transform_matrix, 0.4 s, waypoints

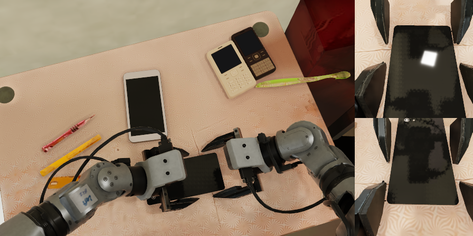R 229 -106 9, -1 85 -53, 100 1 0, 79. L 230 -60 9, -1 -82 -57, -100 0 1, 79. Camera 98 -10 735, 32 -7 -94, -22 -98 0
right matrix: -0.008 1.000 -0.005 0.229 0.531 0.008 0.847 -0.106 0.847 0.004 -0.531 0.009; gripper: 0.079
left matrix: 0.003 -1.000 -0.006 0.230 -0.572 0.003 -0.820 -0.060 0.820 0.005 -0.572 0.009; gripper: 0.079

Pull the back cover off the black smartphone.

right matrix: 0.013 1.000 0.013 0.230 0.534 -0.018 0.846 -0.107 0.846 -0.004 -0.534 0.014; gripper: 0.080
left matrix: 0.010 -1.000 -0.009 0.229 -0.580 0.002 -0.814 -0.059 0.814 0.013 -0.580 0.007; gripper: 0.064
